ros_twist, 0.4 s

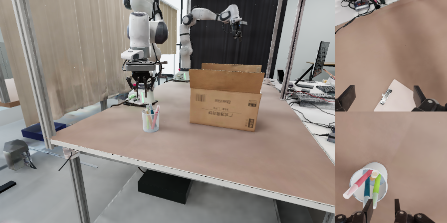R 199 -958 188, -6 9 -99, -87 -49 1, 36. L 571 401 456, 26 -13 -96, -39 -92 2, 88. Camera 636 -1751 413, -34 88 -33, 93 36 1

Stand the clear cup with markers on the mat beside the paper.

right_twist: {linear: {x: -0.001, y: -0.001, z: 0.000}, angular: {x: 0.00, y: 0.00, z: 0.00}}
right_gripper: {position: 0.036}
left_twist: {linear: {x: 0.000, y: 0.000, z: 0.000}, angular: {x: 0.00, y: 0.00, z: 0.00}}
left_gripper: {position: 0.088}
